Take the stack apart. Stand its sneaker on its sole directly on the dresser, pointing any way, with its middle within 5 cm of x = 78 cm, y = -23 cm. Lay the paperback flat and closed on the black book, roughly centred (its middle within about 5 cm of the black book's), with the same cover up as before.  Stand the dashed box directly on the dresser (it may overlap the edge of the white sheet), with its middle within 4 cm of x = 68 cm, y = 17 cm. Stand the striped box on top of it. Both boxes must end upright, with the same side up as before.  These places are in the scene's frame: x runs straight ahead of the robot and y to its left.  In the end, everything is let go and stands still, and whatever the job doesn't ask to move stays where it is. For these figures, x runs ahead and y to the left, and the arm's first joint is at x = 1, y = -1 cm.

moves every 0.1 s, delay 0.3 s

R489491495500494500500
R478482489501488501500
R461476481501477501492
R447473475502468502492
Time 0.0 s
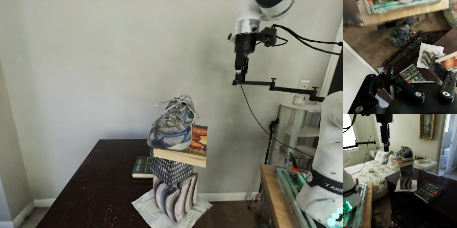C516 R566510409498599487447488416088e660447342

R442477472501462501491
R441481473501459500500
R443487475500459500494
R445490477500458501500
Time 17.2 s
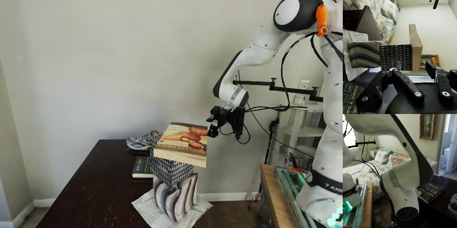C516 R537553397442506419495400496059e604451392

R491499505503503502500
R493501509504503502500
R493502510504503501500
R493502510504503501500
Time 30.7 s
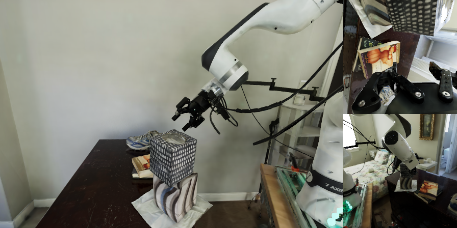C516 R506555405433572480437431464073e620439358

R494477473508497486492
R489471464510494482494
R485468452510492477500
R481464441512490471500
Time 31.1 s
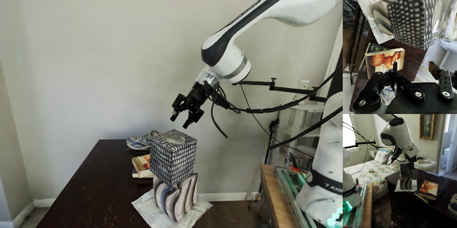C516 R505551396449585483428448454068e623439352

R475465433513490471492
R471469431512491473492
R472487443509493479492
R473503455506495483500
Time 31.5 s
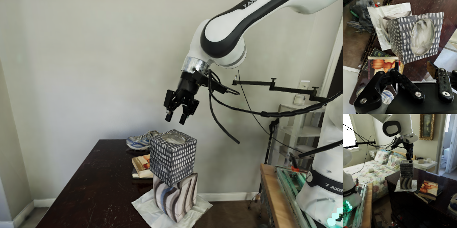C516 R502544380473596489425472440063e622439348

R480519475503497489500
R485527487500499492500
R491521493499500495500
R493510495
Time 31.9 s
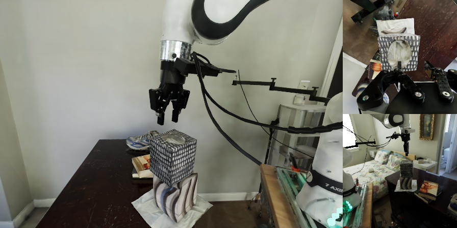C516 R496539363495600500427496432054e615440349

R494500495
R495495495
R497494495
R498494495
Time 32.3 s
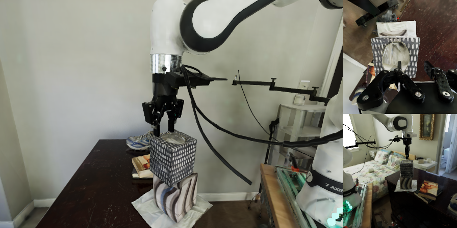C516 R494547362501600499428500431054e607441355

R499495495
R500497496
R501498498
hold
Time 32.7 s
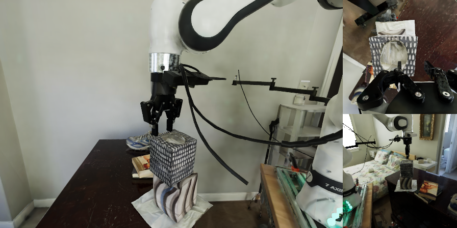C516 R493546361500600499427499431054e607441355

hold
hold
hold
hold
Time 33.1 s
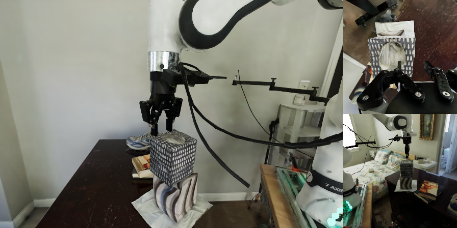C516 R493545360500600499427500431054e607441355

hold
hold
hold
R501510500
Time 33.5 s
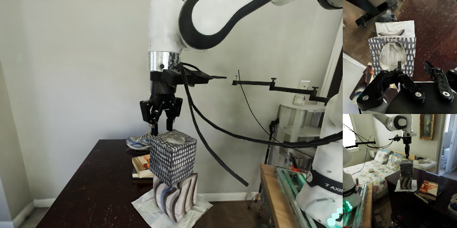C516 R493545360501600499427500431054e607441355

R501519500
R502530500
R501539499
R499540499
R498537499
R497531499
R496525499
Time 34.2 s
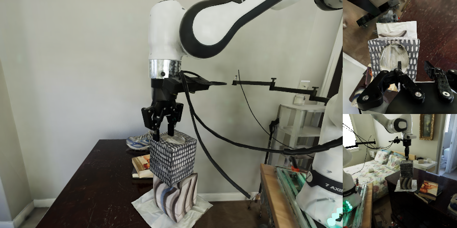C516 R494551360502600500428502431054e605441356

R496518499500501503460
R496512499500501503460
R496508499500501503460
R497506499500501503460
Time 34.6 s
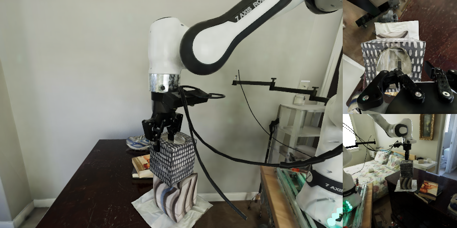C516 R495559361503600500428502431052e602442358

R497506499500501502468
R498506499500501502478
R498505500500501502478
R499505500500500501478
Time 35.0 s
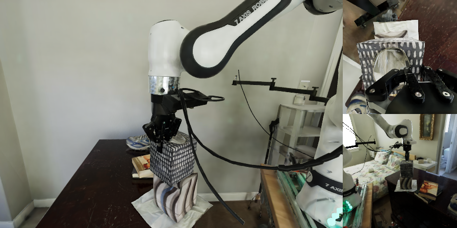C516 R494560360502600500427501431021e601443359

R500505500
R502505500
R502504500
R502504500
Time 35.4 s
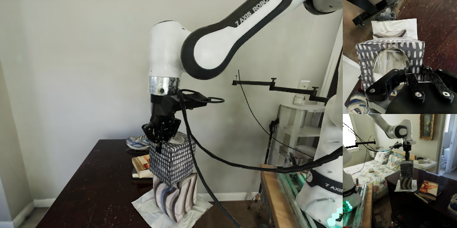C516 R493560360500600500427500432021e602443359

R502496500
R502487500
R502481500
R502474500
R502475500
R503477499
R503482497
R503485497
R503486496
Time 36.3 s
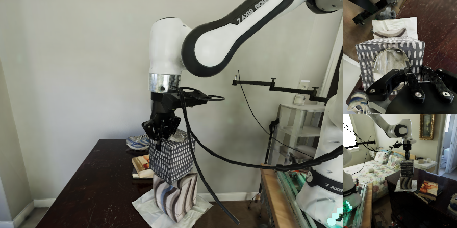C516 R493559361499600501427500432021e602442358

R503487496
R502488496
R501491497
R500495498
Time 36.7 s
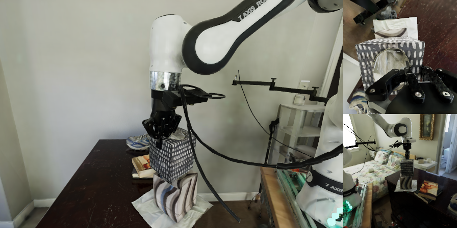C516 R493557361500600501427501432021e603442357

hold
hold
R500502501
R500502500
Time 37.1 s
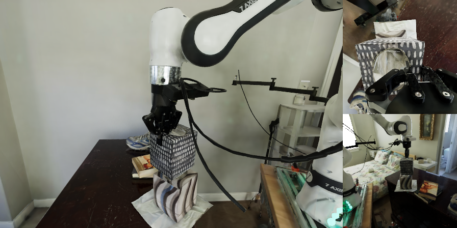C516 R494553360500600500427500432021e605442356

R499502500
R499502500
R499502500
R499502500
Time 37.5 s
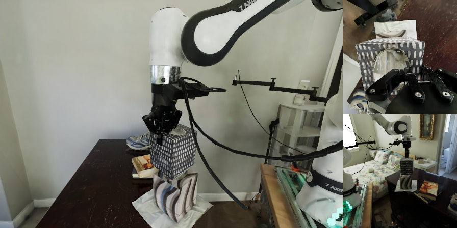C516 R494553360500600500427500431021e605442356

R499502500
R499502500
hold
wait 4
R484499502
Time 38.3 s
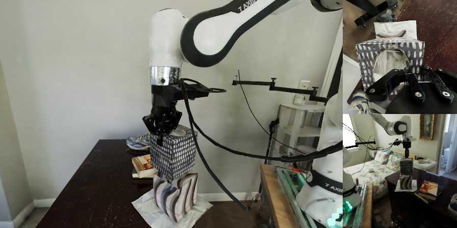C516 R494554360501600500427500431021e604442357

R469499503
R443500506500498501490
R424503509501497500490
R410508511501497498490
R402512512500497498490
R404528511500497497490
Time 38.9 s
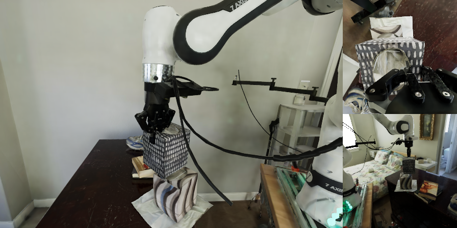C516 R486552361498600500429498430021e599444360

R409541511500498498490
R429563508500498498490
R447578506501498498490
R469578504
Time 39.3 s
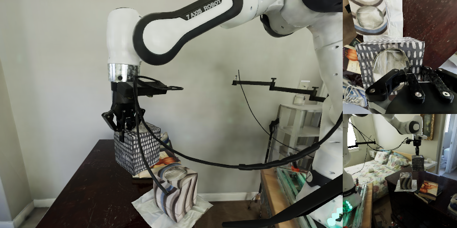C516 R461555363498600499433498426021e579456369

R482571503
R488550503
R492533503502500502490
R492519503503500503490
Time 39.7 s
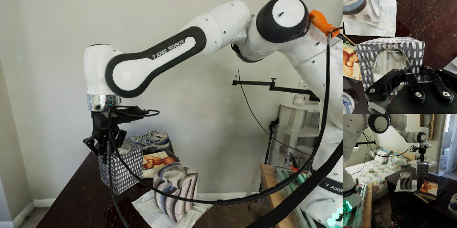C516 R449574364502600498435500424021e563472373

R492512503503500503490
R493511503503500503490
R494512503503501503490
R494509503503501502490
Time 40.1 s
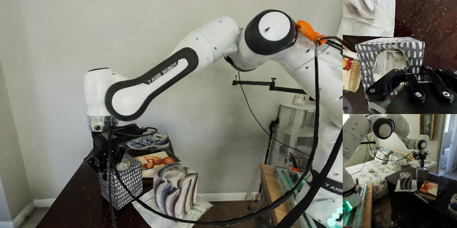C516 R448590364503600497435500424021e558480374

R495505502503501502490
R495503502503501502527
R495502502503501502527
R495502502503501502527
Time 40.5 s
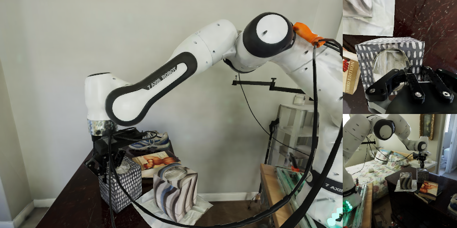C516 R448593364502600497436499424021e557481374

R495502502503501502518
R495502502502501502509
R497501501
R498501501
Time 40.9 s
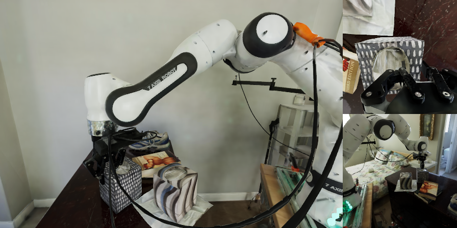C516 R447593365502600499436500423042e557481373

hold
hold
hold
hold
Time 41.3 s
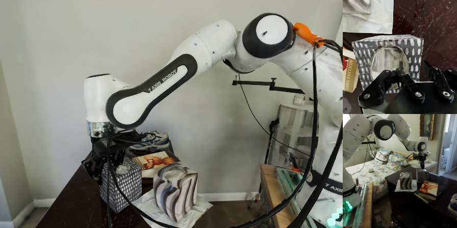C516 R446594365500600500435500424048e557481373

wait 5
R500485500
R500471500
R508455501
R518442500
R547440503499499497500
R574443505498499497500
R600455509498499496500
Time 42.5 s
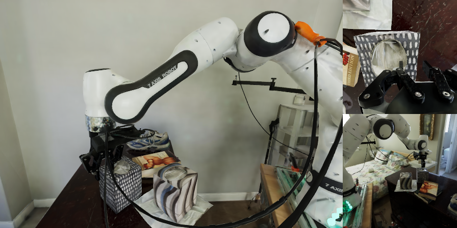C516 R444588366498600501435499424048e559479373

R616465513498499496500
R624476514499498497500
R627483514
R628490513500498499505
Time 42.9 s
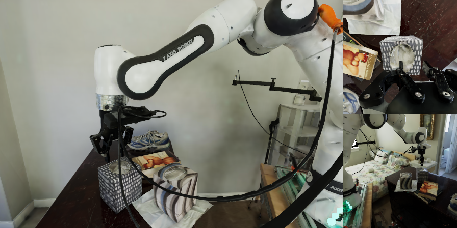C516 R456573368498600501434499425048e570465372

R627495513500499500505
R614508512
R600519511
R571528508
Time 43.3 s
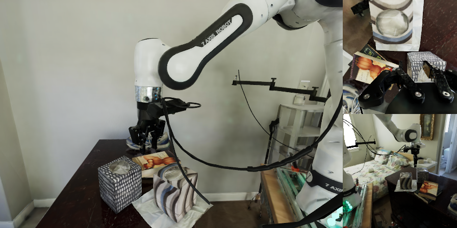C516 R485568373501600499435500424051e590448367

R547533504
R527524501
R516515501
R511507502
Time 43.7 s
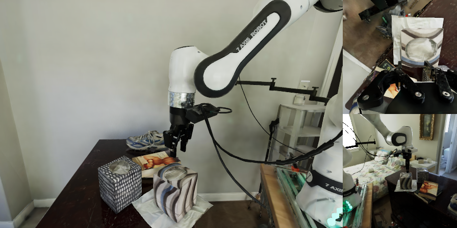C516 R509573376500600500434501424053e605441359

R509504502
R509503502
R509503502
R508503502
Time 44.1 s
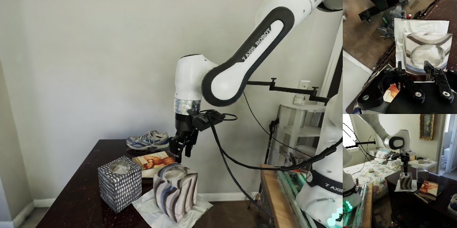C516 R512577376500600501434500425053e606441359

R506501500
R503499499
R501498498
R500497498
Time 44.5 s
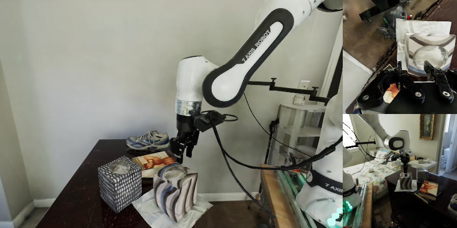C516 R513578377500600500435500424053e606441359

R500497498
R501498499
hold
hold
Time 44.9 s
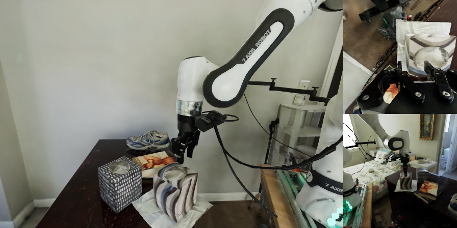C516 R514578377500600500435500424053e606441358

hold
hold
hold
hold
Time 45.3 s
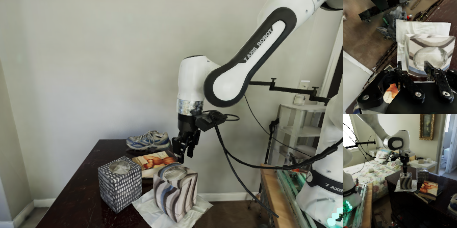C516 R514578377500600500435500424053e607441358

R500510500
R500520500
R499530500
R498538501
R497539502
R496537503501502499500
R495531503
R494526503
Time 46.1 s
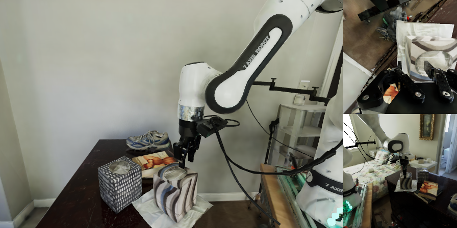C516 R515583376500600499436499423053e604442360

R493518503501502500460
R493512502501501500460
R492508502501501501460
R492505503502501501460
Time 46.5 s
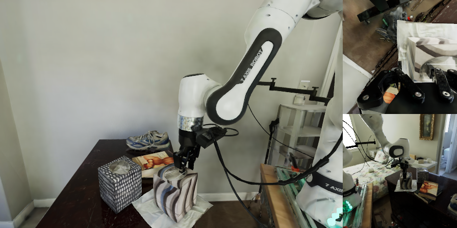C516 R516591376501600499435499424051e599444365

R492505503502501500470
R493505503502501500479
R494505501501501500489
R495505500500500500490
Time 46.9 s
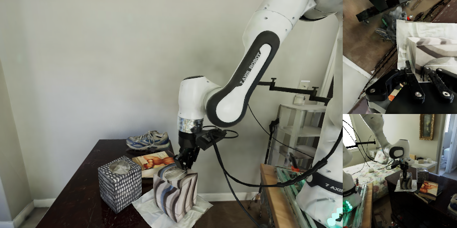C516 R516592376500600499435499424015e598445366

R496505500500500500490
R496505500500500500490
R497505499
R498505499
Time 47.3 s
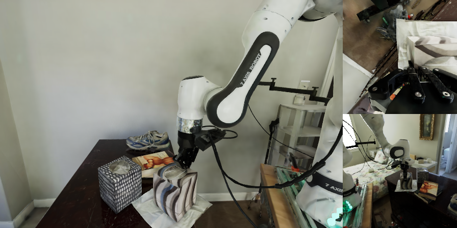C516 R515593377500600500434500425010e597445366

R499505499
R499504499
R500496498
R500487498
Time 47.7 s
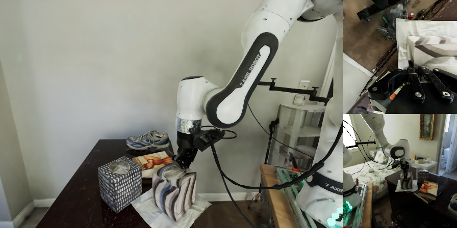C516 R514593377500600501434501425010e597445367

R500481498
R501475498
R503476498
R505478497
R506482496
R507485496
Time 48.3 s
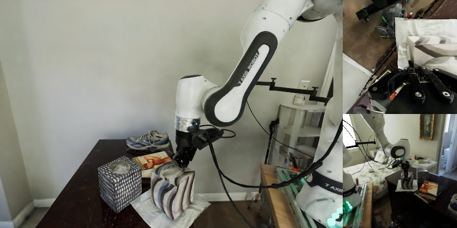C516 R513591378499600501434500425010e597445366

R508486496
R506488497
R505490499
R505495500
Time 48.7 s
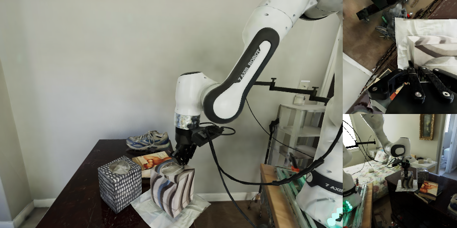C516 R513589377500600500434500425010e598444365

R505499501
R504502502
R502503502
R499503501
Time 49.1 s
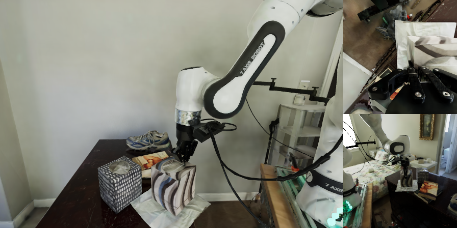C516 R513586376500600500435500424010e601443363

R497502500
R497501499
R496501499
R497501500
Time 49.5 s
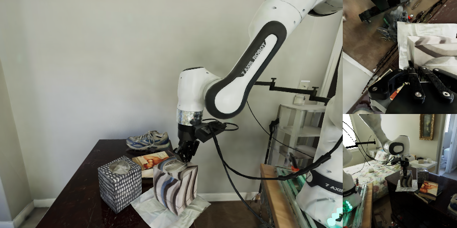C516 R515586377501600500434501425010e602443362

R497502500
R497502500
R497502500
R497502500
R498502500
R498501500
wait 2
